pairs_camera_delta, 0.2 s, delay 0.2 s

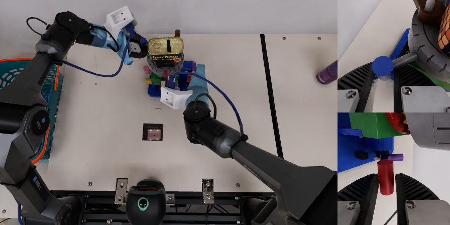R 88 -104 638, 9 -53 84, 6 -84 -54, 23. L -79 -217 657, 71 -5 70, 37 87 -31, 20. Camera 685, -1 -29 -96

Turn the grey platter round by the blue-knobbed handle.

R: position x=+0 y=+0 z=+0 rotation rx=+0.0 ry=-0.1 rz=+0.1 grip=-1 | L: position x=+11 y=-9 z=-4 rotation rx=+1.0 ry=+0.6 rz=-0.9 grip=-5
